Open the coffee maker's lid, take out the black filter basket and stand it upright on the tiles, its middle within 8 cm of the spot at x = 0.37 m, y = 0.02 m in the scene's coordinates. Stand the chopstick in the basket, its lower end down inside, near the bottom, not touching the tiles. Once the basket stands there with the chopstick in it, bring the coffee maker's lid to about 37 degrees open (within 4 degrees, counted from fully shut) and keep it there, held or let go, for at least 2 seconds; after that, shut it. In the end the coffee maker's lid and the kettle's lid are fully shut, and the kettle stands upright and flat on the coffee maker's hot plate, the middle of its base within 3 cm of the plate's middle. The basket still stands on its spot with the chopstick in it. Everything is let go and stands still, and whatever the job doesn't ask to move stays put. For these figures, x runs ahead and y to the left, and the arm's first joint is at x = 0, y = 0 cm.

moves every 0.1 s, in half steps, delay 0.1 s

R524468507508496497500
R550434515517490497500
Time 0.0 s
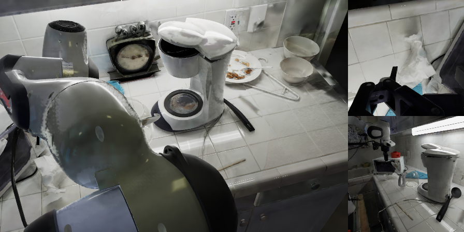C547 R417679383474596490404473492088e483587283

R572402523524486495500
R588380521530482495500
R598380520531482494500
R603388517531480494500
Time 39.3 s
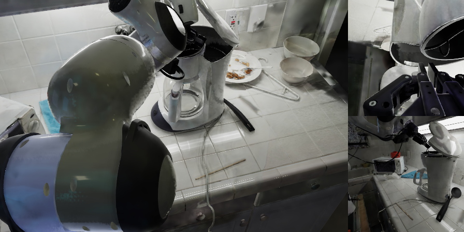C547 R511643450552567553429498571012e466587299

R492524503493506502500
R492518503493504502500
R490514502494502503500
R492512500
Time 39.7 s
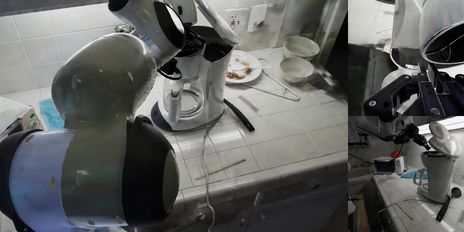C547 R511645451553568551431499572012e467587301

R492512500
R492514500
R492512500
R492510500
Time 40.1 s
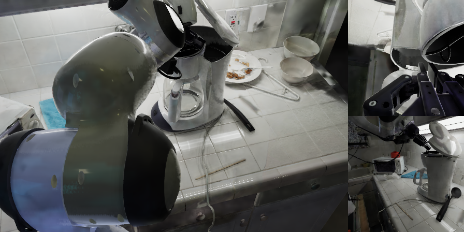C547 R511646451553569550431499573012e468587301

R494506500
R494502500
hold
hold
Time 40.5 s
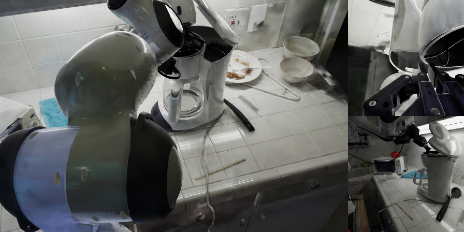C547 R511647451552569549431500573012e468587302

hold
hold
hold
R499508496
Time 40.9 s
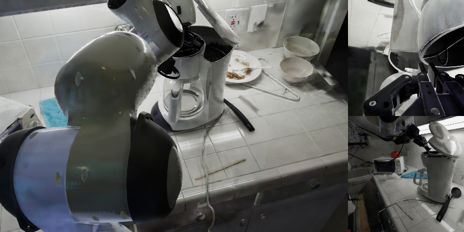C547 R510647451552570549432499573012e468587302

R499514496499500499500
R499516496
R499520496
R500522494501502499500
R501520493
R501518496
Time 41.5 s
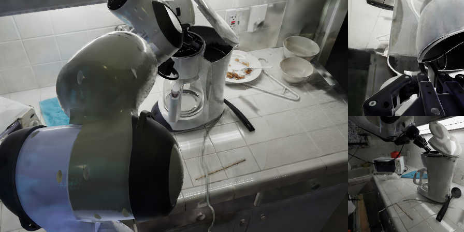C547 R510648451551571549432499573012e468587303

R503516497
R503516500
R503516500
R506512500
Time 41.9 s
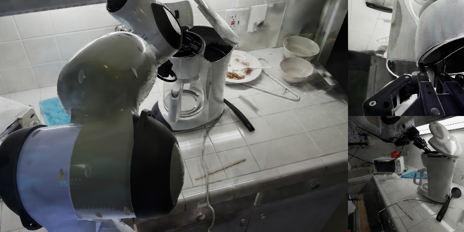C547 R509650451551571548432499574012e469587303

R507510498
R507510498
R507510498
R507510498501500496488
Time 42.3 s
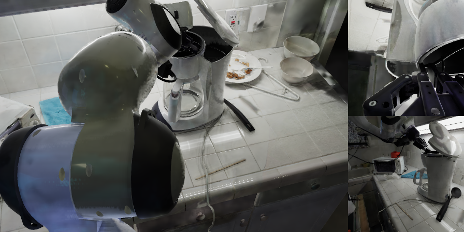C547 R509650451552570548432499574012e469587303

R506510497500500497488
R504510499501500499491
R501508499
R499508499
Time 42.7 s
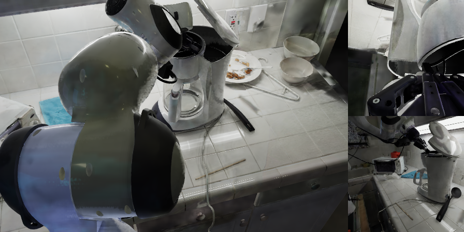C547 R510651451553569548433500574000e469587303

R499506499
hold
R506498497
R506498497
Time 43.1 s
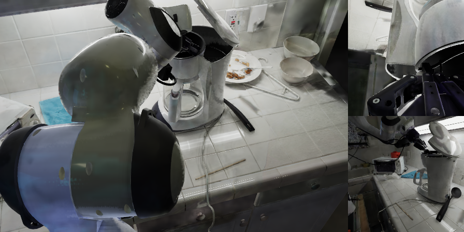C547 R509652451553569549432499573000e469587303

R506498497
R506498497
R506498497
R506498497
R506498497
R506498497
R504498496
R504498496
R504498496
R504498496
R504498496
R503498497
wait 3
R497496500
R496492501
R497484500
R497476500
R501472496497500500514
R501470493497500500512
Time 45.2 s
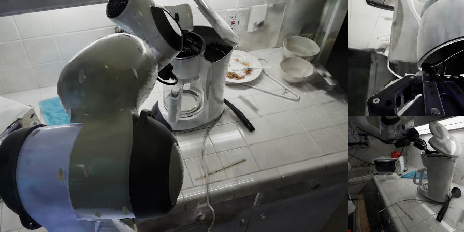C547 R510651451554569549433499574001e468587303

R493474499499498501509
R483478506
R477484509500494503500
R475486509500494503500
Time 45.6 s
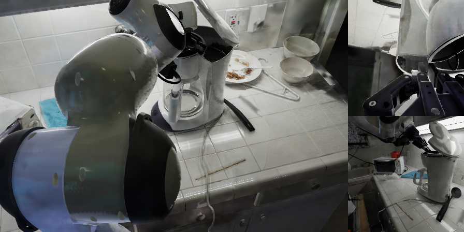C547 R513649449555569547434500575012e468587302

R476488510500494503500
R476488510500494503500
R476488510500494503500
R480488509
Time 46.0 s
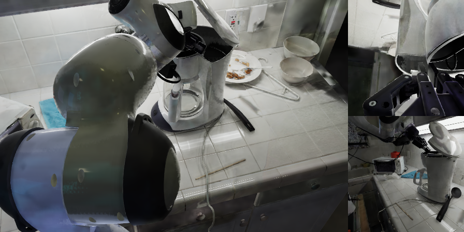C547 R512648449554569548434500575012e467587301

R489492509
R497496506
R501500504
R503502503
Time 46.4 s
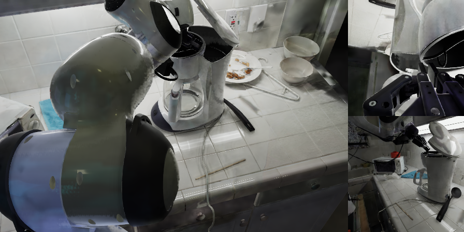C547 R510647450553569549432500573012e467587301

R501504504
R500504503
R499504504
R499504504
R500504503
hold
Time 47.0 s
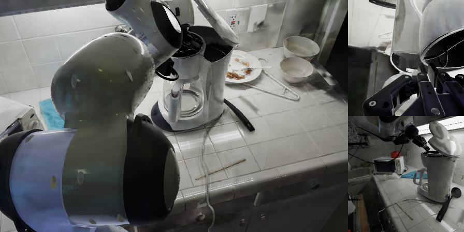C547 R510647450553569549432500574012e467587301

hold
hold
hold
hold
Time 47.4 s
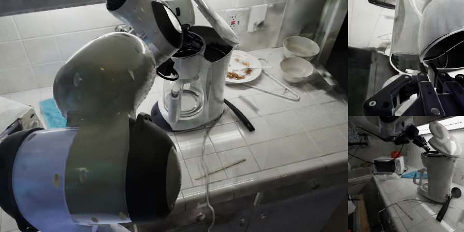C547 R510647450552570549432500573012e468587302

hold
R501506499
R503512500
R504514499
R504518499
R504520499
R501518499
R500518500
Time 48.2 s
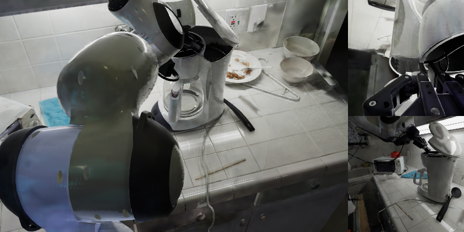C547 R510649450552571548432500573012e469587302

R500516500
R497516500
R497512500
R497510500
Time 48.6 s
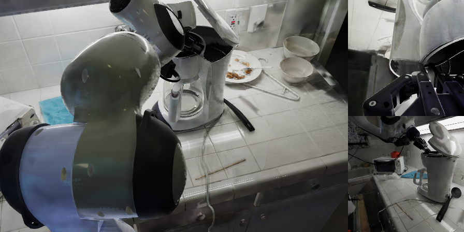C547 R511651451552571548432501573012e469587303

R496508499
R496506499
R496506499
R496506499
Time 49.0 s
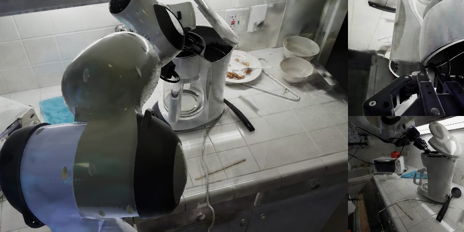C547 R511651451552571548432501573012e469587303

R499506499
R500506497
R501506496
R501506496
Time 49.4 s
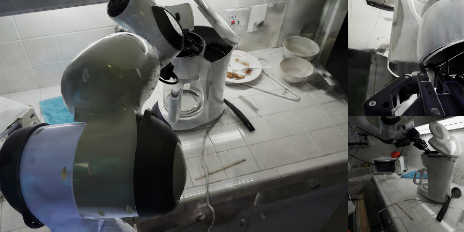C547 R510651451553569549432500573012e469587303

R501506496
R501506496
R501506496
R501506496
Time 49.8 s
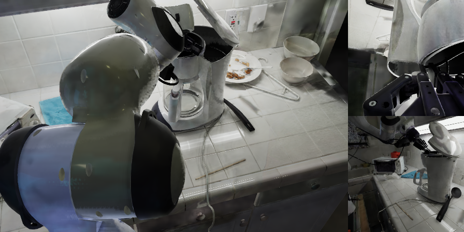C547 R510651451553569550432499573012e469587303

R501506496
R501506496
R503506494
R504506493497502500495
R504506493497502500495
R504506493497500500493
R501506496
